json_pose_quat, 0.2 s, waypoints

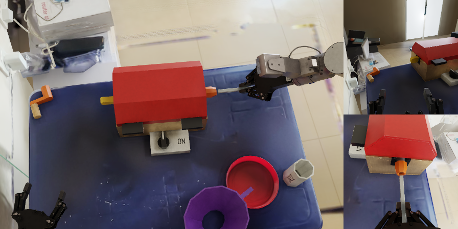R 547 -226 80, 16 70 -69, 99 -7 16, 7. L 337 261 145, 94 -34 -9, -34 -94 1, 69. Camera 153 12 988, 36 -5 -93, -14 -99 0
{"right": {"position": [0.547, -0.226, 0.080], "rotation": [0.208, -0.652, -0.650, -0.331], "gripper": 0.007}, "left": {"position": [0.337, 0.261, 0.145], "rotation": [0.120, 0.728, -0.126, 0.664], "gripper": 0.069}}

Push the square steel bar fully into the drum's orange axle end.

{"right": {"position": [0.548, -0.219, 0.081], "rotation": [0.208, -0.651, -0.651, -0.330], "gripper": 0.000}, "left": {"gripper": 0.070}}
